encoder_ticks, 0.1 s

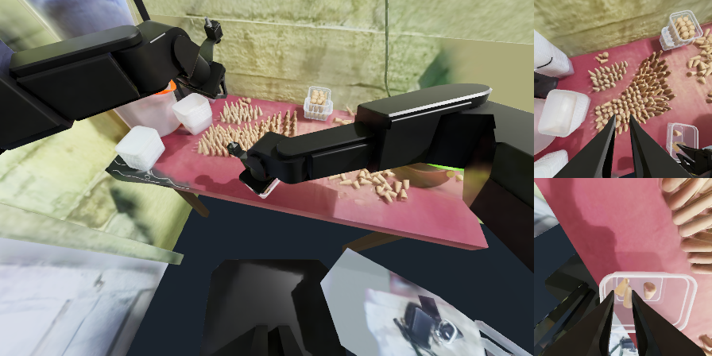R joints -68 11 102 -107 -74 -46 67, 451 50 35, 11 14 -98, 79 -61 0, 24. L joints 74 -42 -79 102 77 30 -58, 642 150 192, 51 -27 -82, -47 -88 0, 19. Torso joints 100. Base. Camera 218 26 465, 51 0 -86, 0 -100 0
1274,2177,3212,835,1209,1520,2808,24,2894,1567,1148,3211,2926,2393,1385,19,100,0,0,2048

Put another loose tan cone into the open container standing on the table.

1274,2177,3212,835,1210,1513,2810,23,2894,1567,1148,3211,2926,2393,1385,20,100,0,0,2048
